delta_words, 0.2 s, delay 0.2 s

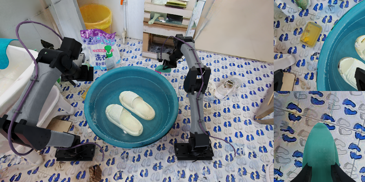R 193 727 707, -43 90 10, 2 -10 99, 19. L -261 557 469, -2 90 44, 100 1 3, 90. Camera 855, 1 82 57, 100 -1 0

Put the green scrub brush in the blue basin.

R right 20 up 57 near 36 tipnear 3 cw 7 tipleft 1 close 19 L right 0
